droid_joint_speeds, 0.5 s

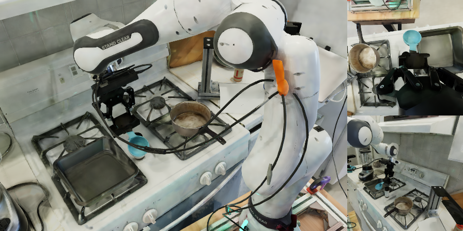R joints 3 15 27 -107 -4 102 32, 455 257 173, -31 -11 -95, -2 99 -10, 54. Camera -271 481 884, 63 -37 -68, -51 -86 0

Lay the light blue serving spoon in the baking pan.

[0.27, 0.77, -0.02, 0.80, 0.00, -0.34, -0.03, 0.85]
